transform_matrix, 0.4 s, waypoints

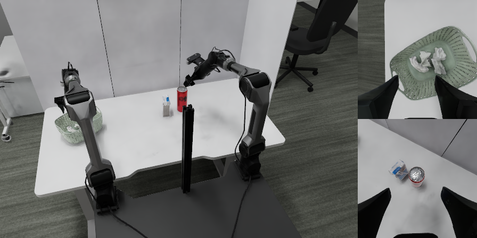R 425 -169 237, 52 33 -79, 55 -84 1, 93. L 430 426 159, 16 22 -96, 7 -98 -21, 66. Camera -672 180 1013, 72 -18 -67, -25 -97 0
right matrix: 0.658 0.547 0.517 0.425 0.436 -0.837 0.331 -0.169 0.613 0.008 -0.790 0.237; gripper: 0.093
left matrix: 0.985 0.072 0.155 0.430 0.037 -0.975 0.218 0.426 0.167 -0.209 -0.963 0.159; gripper: 0.066

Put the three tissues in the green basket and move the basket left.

right matrix: 0.658 0.548 0.516 0.425 0.438 -0.836 0.331 -0.169 0.613 0.008 -0.790 0.237; gripper: 0.094
left matrix: 0.985 0.070 0.157 0.430 0.035 -0.976 0.217 0.425 0.168 -0.208 -0.963 0.160; gripper: 0.067
